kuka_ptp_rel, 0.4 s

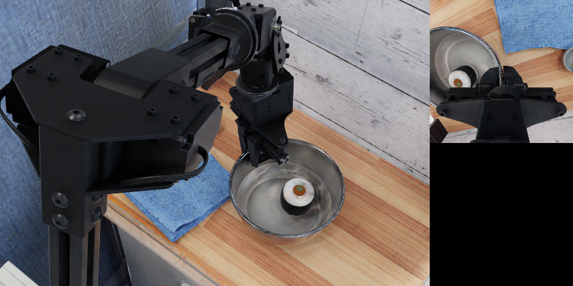R joints 16 21 12 -9 64 42, 317 69 61, -9 -16 -98, 36 91 -18, 6. Camera 5 -126 612, 44 35 -83, 63 -78 0

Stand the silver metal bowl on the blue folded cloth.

PTP_REL {A1 -0.06, A2 0.04, A3 -0.16, A4 0.00, A5 0.09, A6 -0.10}
GRIP(0.0)
